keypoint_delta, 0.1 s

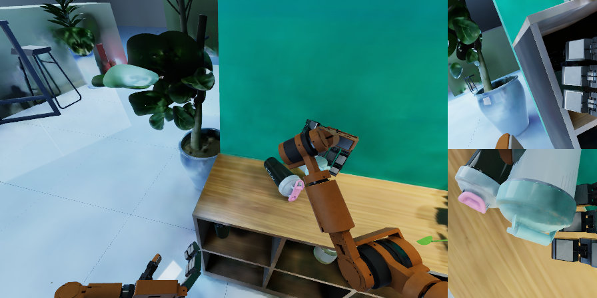R 333 517 555, -47 85 -24, -88 -44 19, 56, tips -130 -43 140, -171 -122 125, -142 -148 126, -106 -164 118. L -218 788 316, -26 2 97, 90 -37 25, 81, tips -133 51 135, -174 143 126, -149 171 125, -122 196 113. Base. Camera 935, 0 63 77, 100 0 0

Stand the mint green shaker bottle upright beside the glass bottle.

R501504499496498502504501500i500500500m500500500 L500500500496502499504498501t500500500i500500500m500500500r500500500 B500500500
